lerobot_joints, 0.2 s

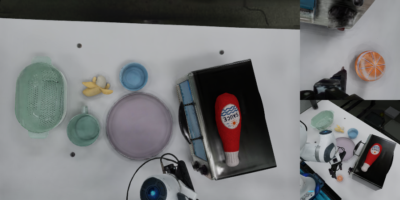R joints 11 -9 -28 -171 -49 146 100, 225 -124 76, -22 -34 -91, -90 -28 32, 79. Camera 499 32 1044, 5 -3 -100, 2 -100 4
{"j1.pos": 11.4, "j2.pos": -8.9, "j3.pos": -27.8, "j4.pos": -171.4, "j5.pos": -48.8, "j6.pos": 145.9, "j7.pos": 99.9, "grip.pos": 95}

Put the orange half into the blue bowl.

{"j1.pos": 11.3, "j2.pos": -8.8, "j3.pos": -27.8, "j4.pos": -171.5, "j5.pos": -49.0, "j6.pos": 146.1, "j7.pos": 100.1, "grip.pos": 95}
